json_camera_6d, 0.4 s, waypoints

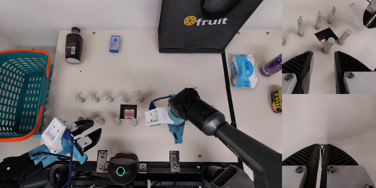R 117 114 644, 3 38 92, -7 -92 38, 7. L -160 117 575, 64 -32 70, 73 52 -44, 32. Camera 691, -1 -29 -96
{"right": {"position": [0.117, 0.114, 0.644], "rotation": [-0.997, 0.077, -0.002, -0.072, -0.921, 0.383], "gripper": 0.007}, "left": {"position": [-0.160, 0.117, 0.575], "rotation": [0.220, -0.792, -0.569, 0.733, 0.519, -0.439], "gripper": 0.032}}

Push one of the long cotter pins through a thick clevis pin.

{"right": {"position": [0.090, 0.091, 0.618], "rotation": [-0.909, -0.401, 0.110, 0.415, -0.856, 0.309], "gripper": 0.003}, "left": {"position": [-0.160, 0.117, 0.575], "rotation": [0.220, -0.793, -0.569, 0.733, 0.519, -0.440], "gripper": 0.033}}
